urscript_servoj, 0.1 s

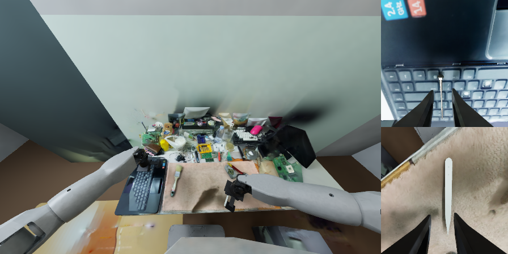R joints -43 -59 92 118 40 -8 67, 315 -191 36, -2 -1 -100, 51 86 -2, 29. L joints 16 58 -42 -98 -27 26 72, 463 355 49, 0 -1 -100, -100 4 0, 24. Torso joints -205. Base. Camera 157 59 801, 69 0 -72, 0 -100 0
servoj([-0.7505, -1.0367, 1.5987, 2.0529, 0.6968, -0.1414, 1.1685]) # right
rq_move(172) # right
servoj([0.2718, 1.0134, -0.7273, -1.7132, -0.4779, 0.4519, 1.2626]) # left
rq_move(188) # left
set_torso([-0.205])
set_base([0.000, 0.000, 0.0000])

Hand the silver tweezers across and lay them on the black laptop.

servoj([-0.7505, -1.0345, 1.5982, 2.0471, 0.6997, -0.1408, 1.1651]) # right
rq_move(171) # right
servoj([0.2718, 1.0369, -0.7126, -1.7440, -0.4703, 0.4638, 1.2830]) # left
rq_move(186) # left
set_base([0.000, 0.000, -0.0001])
